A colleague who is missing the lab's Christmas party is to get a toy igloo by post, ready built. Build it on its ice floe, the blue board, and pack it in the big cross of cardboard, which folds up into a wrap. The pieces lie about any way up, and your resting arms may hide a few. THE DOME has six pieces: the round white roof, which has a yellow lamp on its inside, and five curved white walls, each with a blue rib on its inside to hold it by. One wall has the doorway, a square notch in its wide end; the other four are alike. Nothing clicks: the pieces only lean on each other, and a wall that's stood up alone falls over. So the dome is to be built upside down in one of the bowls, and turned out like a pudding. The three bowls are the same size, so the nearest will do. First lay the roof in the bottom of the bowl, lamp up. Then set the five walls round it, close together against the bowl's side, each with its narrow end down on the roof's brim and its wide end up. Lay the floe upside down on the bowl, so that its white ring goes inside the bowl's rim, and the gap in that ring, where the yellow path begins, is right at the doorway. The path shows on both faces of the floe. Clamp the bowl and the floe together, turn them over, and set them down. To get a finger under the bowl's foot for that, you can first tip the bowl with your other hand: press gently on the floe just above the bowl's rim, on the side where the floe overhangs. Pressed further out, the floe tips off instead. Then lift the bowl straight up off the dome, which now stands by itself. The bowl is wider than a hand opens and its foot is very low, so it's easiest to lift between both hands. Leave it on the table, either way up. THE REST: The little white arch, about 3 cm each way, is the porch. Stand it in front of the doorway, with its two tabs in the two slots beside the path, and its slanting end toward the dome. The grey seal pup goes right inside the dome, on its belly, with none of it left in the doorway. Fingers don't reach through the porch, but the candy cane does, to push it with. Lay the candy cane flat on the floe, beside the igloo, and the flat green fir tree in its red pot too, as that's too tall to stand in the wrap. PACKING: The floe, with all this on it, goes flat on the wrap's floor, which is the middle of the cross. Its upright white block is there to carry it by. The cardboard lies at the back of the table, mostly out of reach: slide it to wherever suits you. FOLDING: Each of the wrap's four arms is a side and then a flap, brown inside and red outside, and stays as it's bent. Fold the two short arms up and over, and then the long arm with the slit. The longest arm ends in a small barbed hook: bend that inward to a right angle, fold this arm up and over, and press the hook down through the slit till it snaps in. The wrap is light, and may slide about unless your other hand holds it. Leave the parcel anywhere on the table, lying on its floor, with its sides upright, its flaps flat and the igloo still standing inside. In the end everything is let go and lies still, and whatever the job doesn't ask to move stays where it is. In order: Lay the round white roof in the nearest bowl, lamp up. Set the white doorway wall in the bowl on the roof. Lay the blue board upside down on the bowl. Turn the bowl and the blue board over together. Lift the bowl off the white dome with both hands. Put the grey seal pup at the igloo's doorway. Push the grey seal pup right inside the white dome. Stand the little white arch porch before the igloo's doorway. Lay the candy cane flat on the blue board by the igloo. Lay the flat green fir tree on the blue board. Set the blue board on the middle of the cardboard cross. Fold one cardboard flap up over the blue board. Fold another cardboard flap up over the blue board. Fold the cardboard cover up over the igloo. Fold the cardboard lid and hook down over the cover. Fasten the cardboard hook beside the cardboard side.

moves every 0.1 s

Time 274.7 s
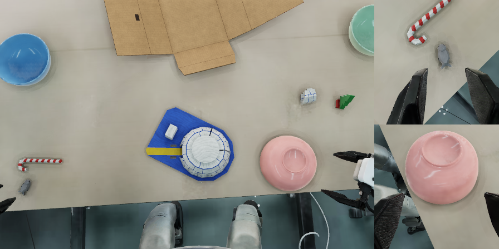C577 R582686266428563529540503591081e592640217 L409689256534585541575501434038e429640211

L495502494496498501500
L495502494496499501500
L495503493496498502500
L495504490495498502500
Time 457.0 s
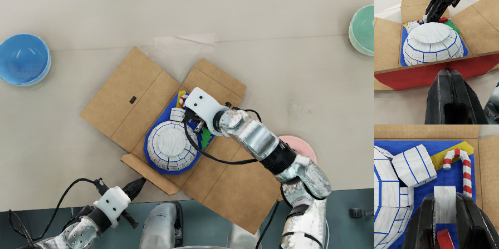C577 R509701304450579536558500581018e562661257 L485685263567532567570504429000e430636219

L501502497495500500500
L499503495496499500500
L499503495496499500500
L499503495497500500500
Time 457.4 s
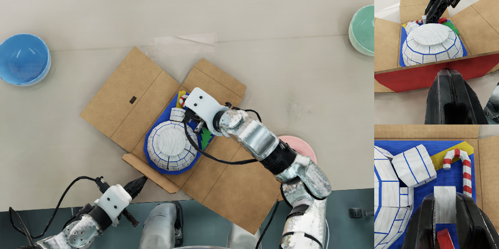C577 R509701304450579536558500581018e562661257 L485685263567533566570503428000e430635219

L499504496497500500500
L499504496
L498504496497499500500
L498504496497499500500
L498504496497499500500
L498504496497499500500
L498504496497499500500
L498504495497499500500
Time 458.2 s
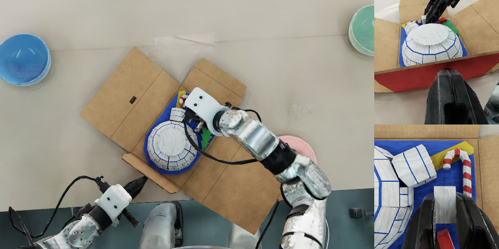C577 R509701304450579536558500581018e562661257 L485685263567534566569503428000e430635219

L499504496
L499502497
L500502497
L500502497
L499502497
L499502497
L499502497
L499502497
L499502497
L500502498
L500502498
L500502497
L502500502498501500500
L505498506498502500500
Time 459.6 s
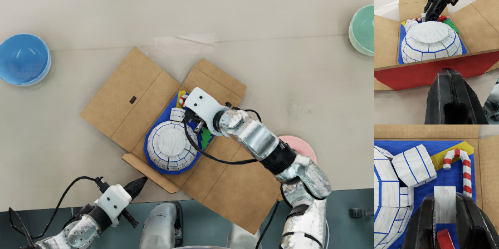C577 R509701304450579536558500581018e562661257 L485685263567535566569502428000e430635219

L507496510498503501500
L507496511498503502500
L507496510498503502500
L506497509498504502500
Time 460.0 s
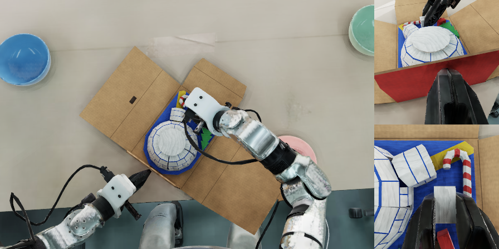C577 R509701304450579536558500581018e562661257 L487684267569538562566502425000e430635220

L506498507498504501500
L506499506498505501500
L505500506498505502500
L505501506498505502500
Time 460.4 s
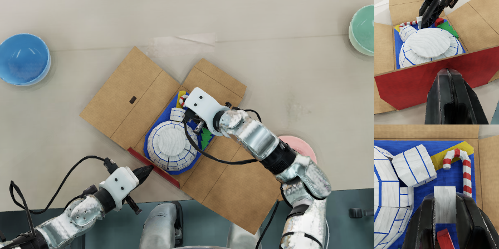C577 R509701304450579536558500581018e562661257 L488684269571541557562501422000e430635221

L505501506498505502500
L504502505499505502500
L504502505499506503500
L504503505499506503500
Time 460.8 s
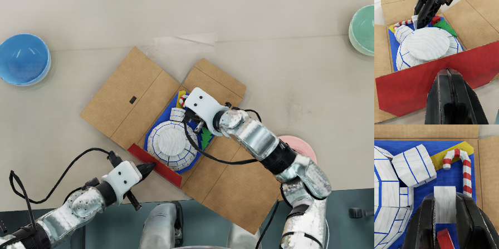C577 R509701304450579536558500581018e562661257 L490685270573544552557501418000e430635223

L504504505499505503500
L503504505499504502500
L502504504499504502500
L501505504499504502500
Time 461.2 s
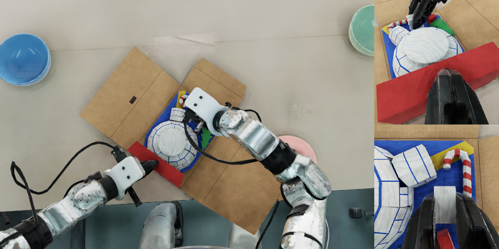C577 R509701304450579536558500581018e562661257 L491686271575546547552501415000e430636225

L500505504499504503500
L500506504499503503500
L500504503499502502500
L499503502
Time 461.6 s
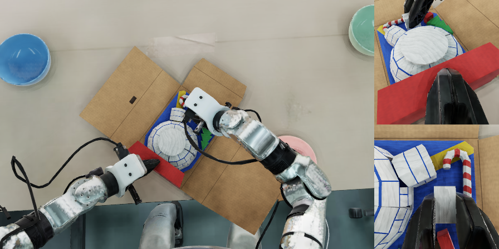C577 R509701304450579536558500581018e562661257 L491687272576548543549501413000e430637226

L499502502
L498502502
L499502502
L499502502
L499502502
L499502501
L499502501
L499502501
L499502501
L499502501
L499502501
L498502501
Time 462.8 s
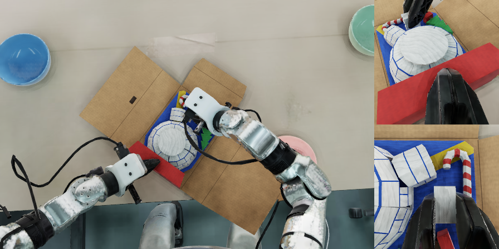C577 R509701304450579536558500581018e562661257 L491687272577548543548501412000e430637227

L498501501
hold
R500500500501500500509 L499501501
R500499500
R500499500500500500514 L499502500
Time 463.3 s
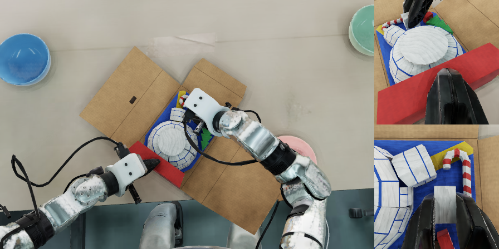C577 R510701303451579536558499581021e562661257 L491687272577548542548501412000e430637227

R501499500499500500507
R499495502
R499494503
R502489500
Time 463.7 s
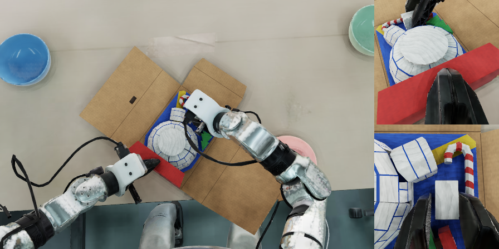C577 R510702303452580536558499581026e562661257 L491687272577548542548501412000e430638227

R505484498
R507472495501500503500
R507463494501500504500
R514462497495505513504
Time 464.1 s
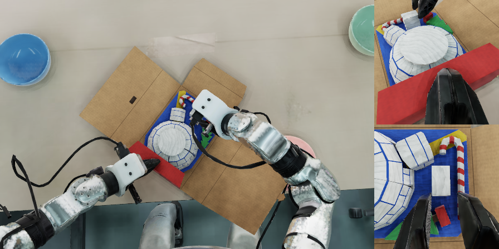C577 R515696301453581535560500580027e566659256 L491687272577548543548501412000e430638227

R518464502489509522500
R526472510485516534509
R532481515482520540507
R539487521488523543510
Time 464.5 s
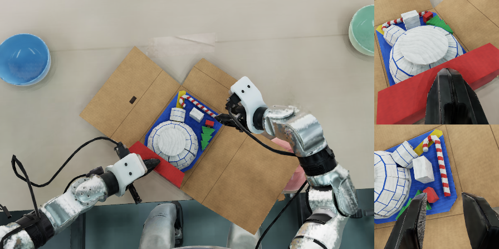C577 R526691303434569530568539562037e573658251 L491687272577548543548501412000e430638227

R544491524493525542507
R544496522500523535500
R542497520504521528500
R534497516506516520500
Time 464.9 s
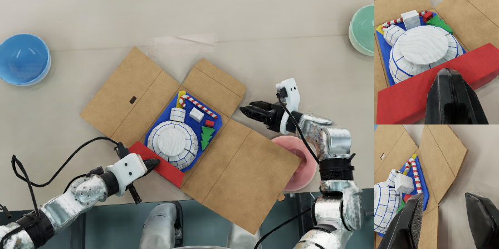C577 R541695308423545545562568539042e576662245 L491687272577548543548501412000e430638227

R526497513506512515500
R514495509505506509500
R508493506505503504500
R504492505504501501500
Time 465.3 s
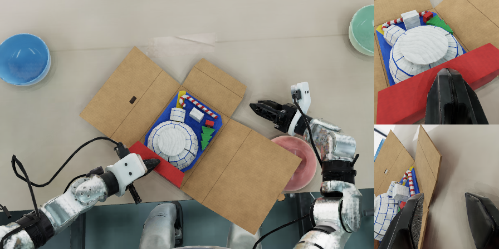C577 R546696309423537552558574535042e576663245 L491687272577548543548501412000e430638227

R502491505504501501500
R501491505504500501500
R501491505504500501500
R501491505504500501500
R501491505504500501500
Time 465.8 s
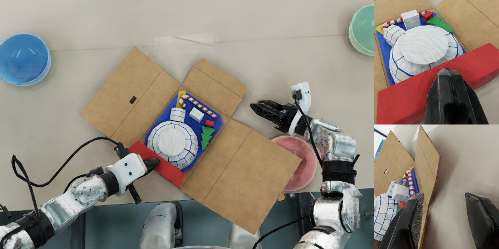C577 R546696310423536552558574535042e576663245 L491687272577548543548501412000e430638227

R501491505504500501500
R501492504503500500500
R501493504
R501493504
R501493504
R501494503
R501494503
R501494503
R501495503
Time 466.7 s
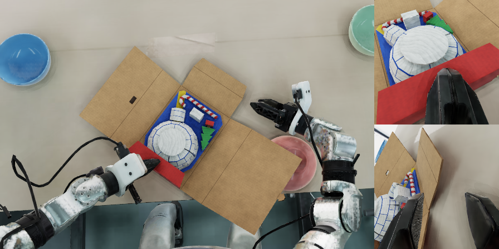C577 R546695310422536552558573536042e576663245 L491687272577548543548501412000e430638227

R501495503
R501495502
R501495502
R501495502
R502496502
R502496502
R502496502
R502496502
R494497508
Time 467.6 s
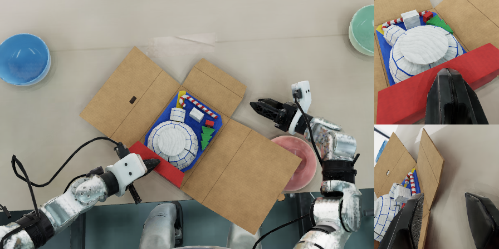C577 R545694310422535552558573536042e575663246 L491687272577548543548501412000e430638227

R487498514
R482500518
R482502517
R483503516
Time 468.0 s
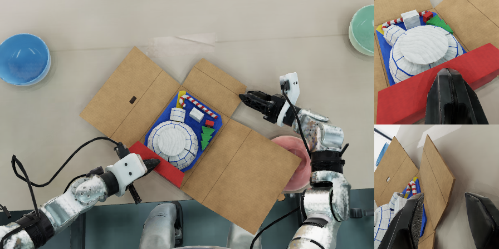C577 R538695316422534552557573537042e571663250 L491687272577548543548501412000e430638227

R483503516
R489501511502501499500
R494498506503500498500
R496492500506498495500
